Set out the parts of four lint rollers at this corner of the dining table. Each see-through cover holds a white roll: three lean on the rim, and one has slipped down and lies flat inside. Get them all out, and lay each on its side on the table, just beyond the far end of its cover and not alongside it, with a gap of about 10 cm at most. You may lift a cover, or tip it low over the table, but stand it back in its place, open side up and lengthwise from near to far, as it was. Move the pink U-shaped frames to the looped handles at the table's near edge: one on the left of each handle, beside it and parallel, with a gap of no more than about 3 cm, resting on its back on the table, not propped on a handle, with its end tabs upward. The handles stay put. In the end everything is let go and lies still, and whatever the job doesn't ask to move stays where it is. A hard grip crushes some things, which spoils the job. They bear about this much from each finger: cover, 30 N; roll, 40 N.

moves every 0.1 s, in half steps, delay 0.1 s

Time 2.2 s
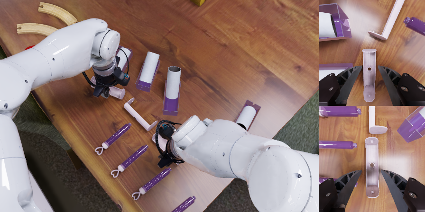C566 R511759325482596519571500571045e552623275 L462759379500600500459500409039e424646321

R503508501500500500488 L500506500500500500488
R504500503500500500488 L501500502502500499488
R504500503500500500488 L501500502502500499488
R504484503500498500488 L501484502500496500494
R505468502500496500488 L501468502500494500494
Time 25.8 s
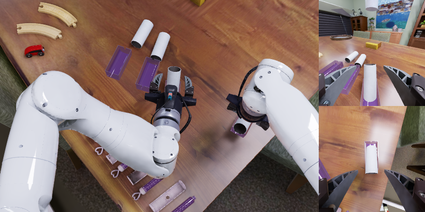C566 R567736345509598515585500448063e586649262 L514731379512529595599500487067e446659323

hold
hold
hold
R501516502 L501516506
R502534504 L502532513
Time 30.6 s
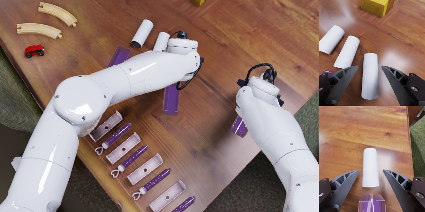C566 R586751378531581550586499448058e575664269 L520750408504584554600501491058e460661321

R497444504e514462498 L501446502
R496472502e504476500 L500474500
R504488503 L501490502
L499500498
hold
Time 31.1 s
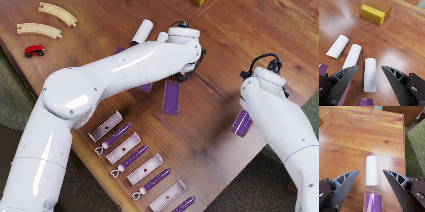C566 R585742378531581551586500449058e578657268 L520741409505584555600500491058e456656323

hold
hold
hold
hold
hold
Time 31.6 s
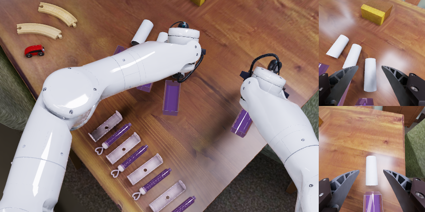C566 R585742378531580551586500449058e578657268 L520741408505584555600501491058e456656323

hold
hold
hold
hold
hold
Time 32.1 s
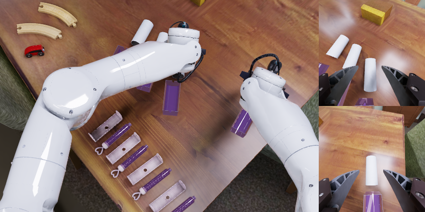C566 R585742378531580551586500449058e578657268 L520741408505584555600501491058e456656323

hold
hold
hold
hold
hold
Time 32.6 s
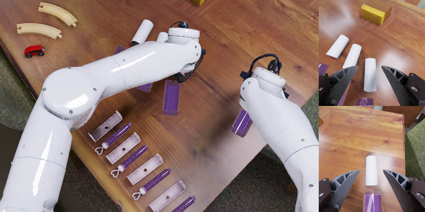C566 R585742378531580551586500449058e578657268 L520741408505584555600501491058e456656323

done
